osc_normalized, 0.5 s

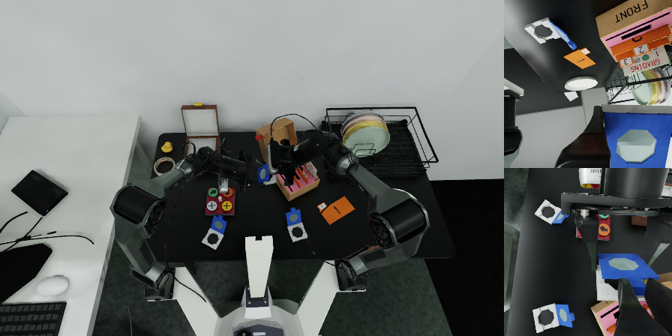R 284 -68 306, 15 53 -83, 98 -1 18, 15. L 295 -31 249, 8 -78 -62, 99 -3 16, 61. Camera -167 10 1078, 51 -2 -86, -5 -100 -1

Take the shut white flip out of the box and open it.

[-0.010, 0.000, -0.009, -0.010, 0.007, 0.009, 1.00, 0.000, 0.003, -0.001, 0.008, -0.002, 0.000, -0.57]
